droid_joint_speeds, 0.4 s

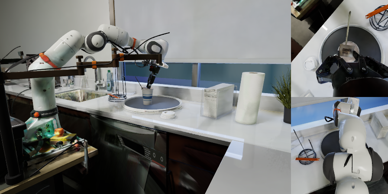R joints -16 47 -7 -57 11 85 21, 646 -197 152, -28 21 -94, 69 72 -4, 54. Camera -407 -1067 395, 74 63 -23, 65 -76 -2

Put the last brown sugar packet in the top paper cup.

[0.00, 0.01, 0.01, 0.01, -0.01, 0.00, 0.01, 0.83]
